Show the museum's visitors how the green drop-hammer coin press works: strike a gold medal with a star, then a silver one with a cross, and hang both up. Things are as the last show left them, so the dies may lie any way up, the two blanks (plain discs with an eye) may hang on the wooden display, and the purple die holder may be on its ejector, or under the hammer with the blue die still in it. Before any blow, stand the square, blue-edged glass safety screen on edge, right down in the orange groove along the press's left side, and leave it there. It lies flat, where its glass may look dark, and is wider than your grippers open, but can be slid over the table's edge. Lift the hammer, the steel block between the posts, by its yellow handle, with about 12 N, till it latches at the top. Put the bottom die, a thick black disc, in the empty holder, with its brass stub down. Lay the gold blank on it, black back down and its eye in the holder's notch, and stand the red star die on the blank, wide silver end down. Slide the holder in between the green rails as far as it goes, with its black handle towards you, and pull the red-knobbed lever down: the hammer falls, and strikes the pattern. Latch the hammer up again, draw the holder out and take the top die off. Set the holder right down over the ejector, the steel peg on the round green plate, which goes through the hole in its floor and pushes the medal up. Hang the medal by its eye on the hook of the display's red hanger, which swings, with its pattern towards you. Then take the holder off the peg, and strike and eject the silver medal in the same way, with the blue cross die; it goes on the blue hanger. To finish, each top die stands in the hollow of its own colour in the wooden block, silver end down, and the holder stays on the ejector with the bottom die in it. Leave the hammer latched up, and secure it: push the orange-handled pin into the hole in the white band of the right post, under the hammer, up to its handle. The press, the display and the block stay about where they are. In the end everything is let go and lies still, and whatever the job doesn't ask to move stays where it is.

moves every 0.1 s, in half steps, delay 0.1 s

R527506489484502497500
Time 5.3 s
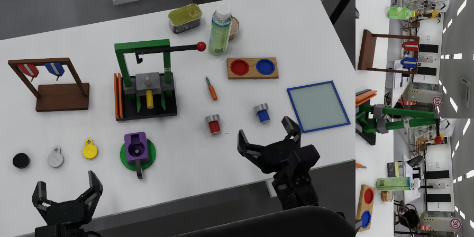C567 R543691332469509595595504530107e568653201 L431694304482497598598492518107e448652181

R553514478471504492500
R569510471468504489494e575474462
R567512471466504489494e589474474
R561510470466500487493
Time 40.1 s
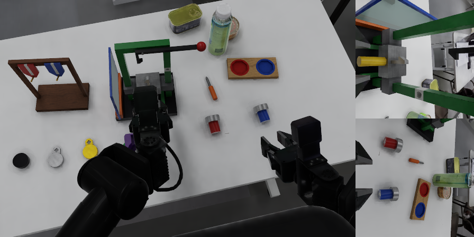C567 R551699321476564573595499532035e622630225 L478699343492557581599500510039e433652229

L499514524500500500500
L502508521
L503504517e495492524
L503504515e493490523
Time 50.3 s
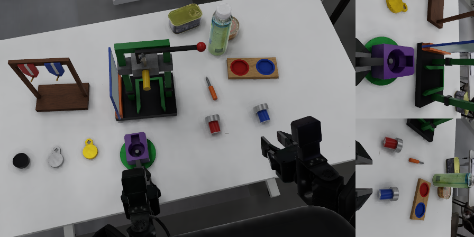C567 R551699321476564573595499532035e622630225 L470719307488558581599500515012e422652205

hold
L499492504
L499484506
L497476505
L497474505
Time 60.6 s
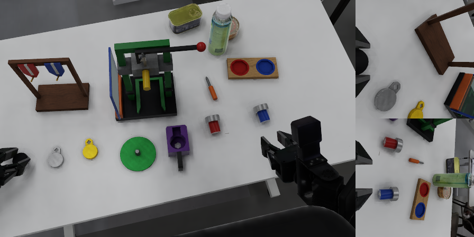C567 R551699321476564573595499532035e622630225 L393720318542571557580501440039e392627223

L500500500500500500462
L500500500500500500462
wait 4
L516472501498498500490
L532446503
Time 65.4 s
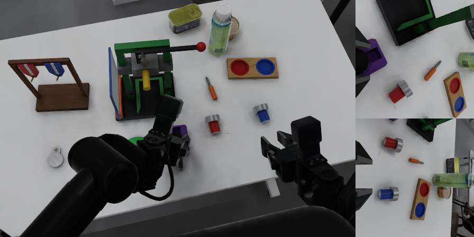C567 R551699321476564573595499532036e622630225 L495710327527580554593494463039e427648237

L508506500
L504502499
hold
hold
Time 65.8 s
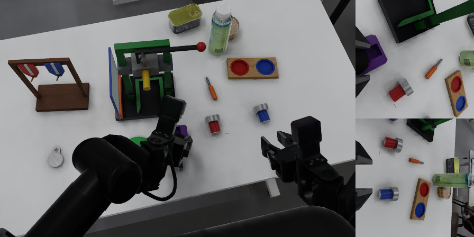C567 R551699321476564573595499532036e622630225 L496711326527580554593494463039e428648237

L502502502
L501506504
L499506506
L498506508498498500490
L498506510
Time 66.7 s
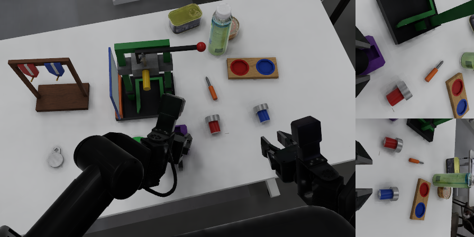C567 R551699321476564573595499532036e622630225 L496713329527580553593493463039e429648239

L499500504e494494507
hold
L496500501
L496500501
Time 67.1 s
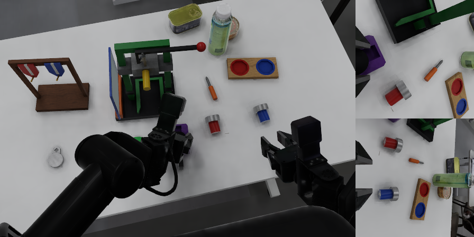C567 R551699321476564573595499532036e622630225 L496714329527580554593493463039e429647240

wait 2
L498500500500500500517
L498500500500500500517
L500500500500500500515
L502500500500500500505
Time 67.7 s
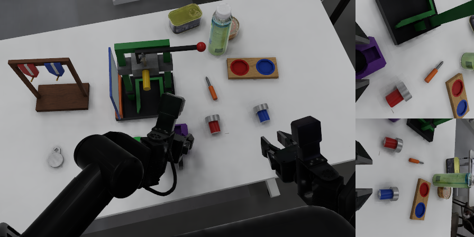C567 R551699321476564573595499532036e622630225 L496714329527580554593493463052e429647240

hold
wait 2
L500482500
L500464500
L498454502
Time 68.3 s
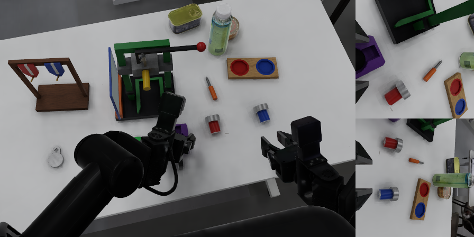C567 R551699321476564573595499532036e622630225 L496711329527580554593493464055e428647240

L496456501
L496474501
L494492501
L495502497
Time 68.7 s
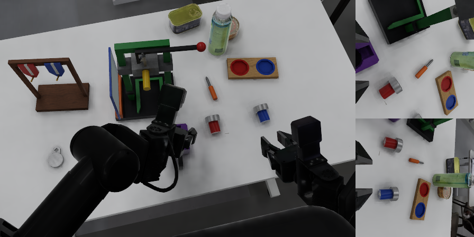C567 R551699321476564573595499532036e622630225 L497704330527580554593493464055e428646240

L495502497
L496502497
L496502497
hold
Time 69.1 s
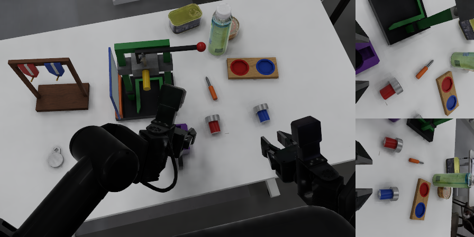C567 R551699321476564573595499532036e622630225 L496704329527580554593493464055e427646240

hold
hold
L470506496500506502500
L440512494500510502500
L419516496501510506500
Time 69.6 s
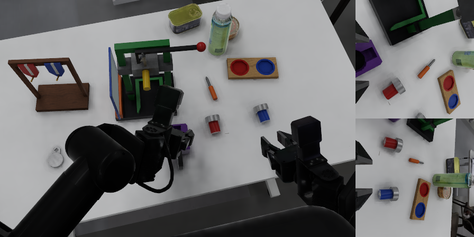C567 R551699321476564573595499532036e622630225 L493705328529580552592493461055e425645240

L445510499501506504500
L451506500502506502500
L444508496502510500500
L425512499504510503500
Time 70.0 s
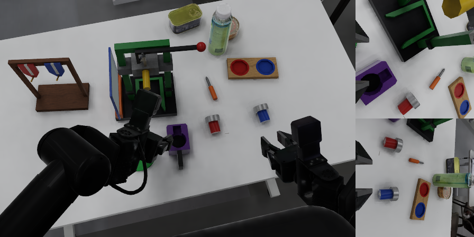C567 R551699321476564573595499532036e622630225 L481708327530581550589494455055e415642238

L447508499504508503500
L449506498502508502505
L442508496502510502505
L423512498501510504500
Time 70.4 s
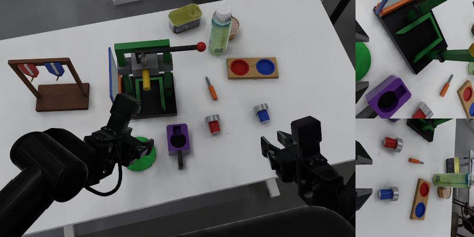C567 R551699321476564573595499532036e622630225 L470710326533581549586496449058e407637236

L447508499502506502500
L447508501502506502500
L444510496502512502500
L425514497501510504500
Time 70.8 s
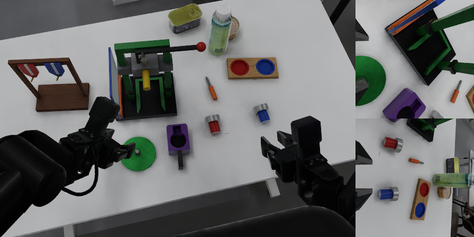C567 R551699321476564573595499532036e622630225 L458712325535581546582497443060e401633233

L447508499502506502500
L457506499502506502500
L465506499502506500500
L462506498502504502500
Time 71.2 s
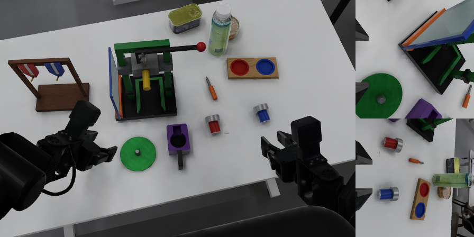C567 R551699321476564573595499532036e622630225 L447714324536582545579499439060e397629232

L472506498500504502500
L480504500500504500500
L483500503502504500500
L484500501
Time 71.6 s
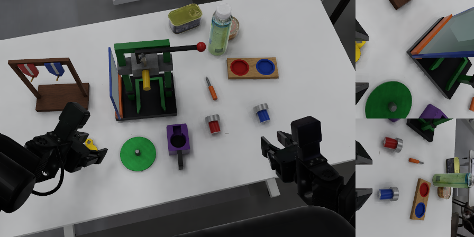C567 R551699321476564573595499532036e622630225 L442715323536582543578499437060e395627231

L485502501502504500500
L487502501
L485502501
L491500502
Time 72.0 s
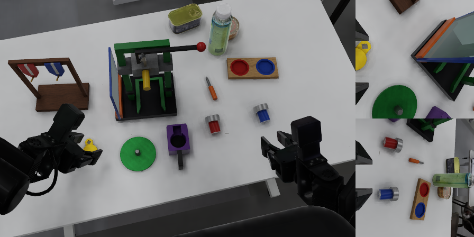C567 R551699321476564573595499532036e622630225 L439716323536583543576500436060e394626230

hold
hold
hold
hold
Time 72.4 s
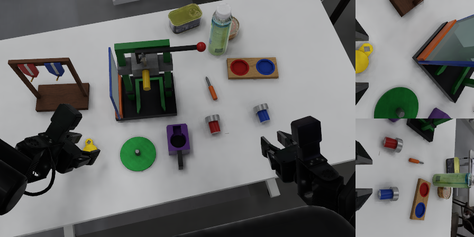C567 R551699321476564573595499532036e622630225 L438716323536582543576500436060e394626230

hold
hold
L502510502
L502520500
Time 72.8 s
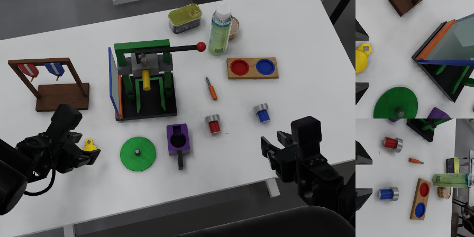C567 R551699321476564573595499532036e622630225 L437716323537582544576500435060e394626230

L504524499
L505520497
L505520497
L505516497
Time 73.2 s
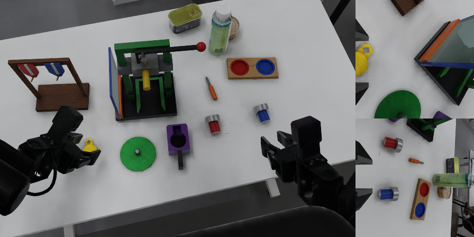C567 R551699321476564573595499532036e622630225 L437719324536582544576501435060e395628231

L505516495
L505518497
L505516495
L505508495498502500489
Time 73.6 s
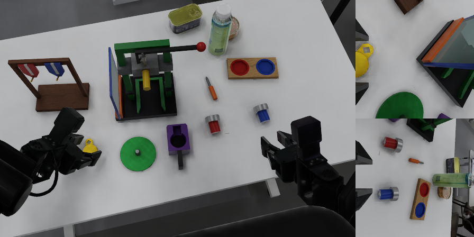C567 R551699321476564573595499532036e622630225 L437722324536582544576501435060e396629231

L505504497500502500489
L504502499500500500492
hold
hold
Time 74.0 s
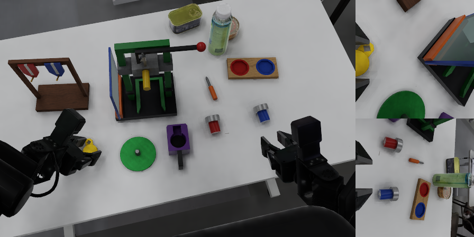C567 R551699321476564573595499532036e622630225 L438723324537582543576501435049e397629232

hold
hold
L500502498500500500460
L498502498500500500460
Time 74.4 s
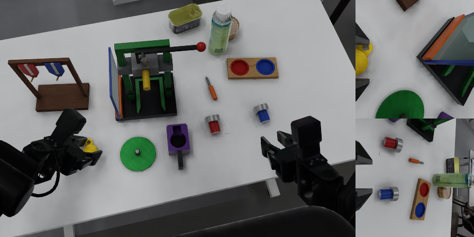C567 R551699321476564573595499532036e622630225 L438723324537582544576501435044e397629232

L498500500500500500462
L498500500500500500461
L500500500500500500461
hold
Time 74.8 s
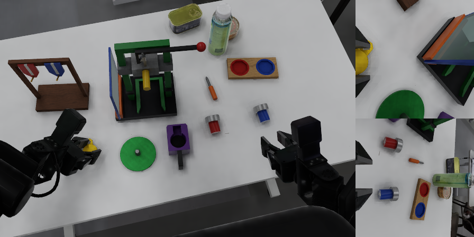C567 R551699321476564573595499532036e622630225 L438723324537582544576501435039e397629231

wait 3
L512476500
L524450503500502498490
L545454509505504497490
L558470514507504497490
L570486508503506496490
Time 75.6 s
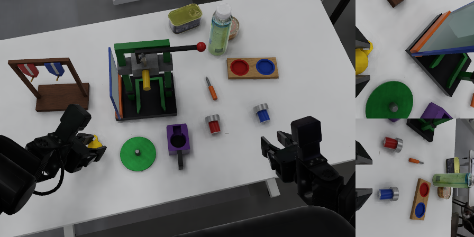C567 R551699321476564573595499532036e622630225 L444716324538581544575500434039e396628231

L574486507503506496490
L574486509505506497490
L576486510505506495490
L574488509503504496490
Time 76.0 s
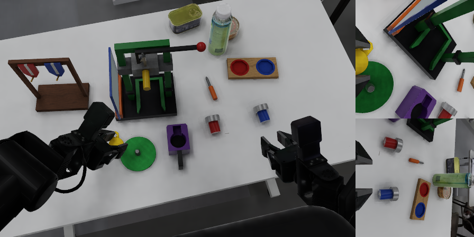C567 R551699321476564573595499532036e622630225 L459714325542579545572500431039e400631234

L574486509503504496490
L576484510505506495490
L574486509505506497490
L574486509505506497490
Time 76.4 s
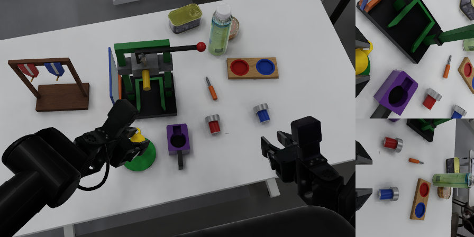C567 R551699321476564573595499532036e622630225 L473712327546577545571500429039e405634237

L574484509505506495490
L568486508503506496490e536520514
L558488508502504498490e534518511
L552490507503502496490
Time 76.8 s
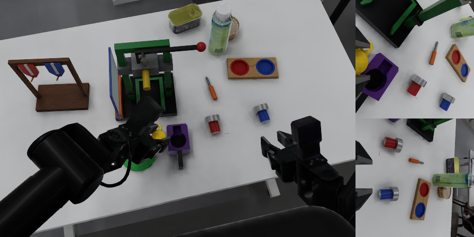C567 R551699321476564573595499532036e622630225 L486710328549574545568500426039e411637240

L540494504
L532496503500502498490
L520498500
L514502503
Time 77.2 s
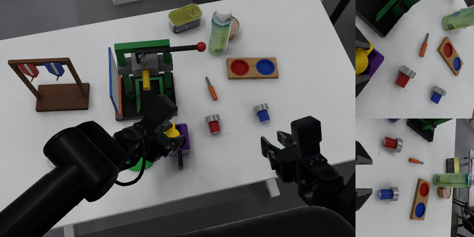C567 R551699321476564573595499532036e622630225 L494709328551573545567500426039e415640242

L513504505502502500490
L516504503
L515502505
L517502508
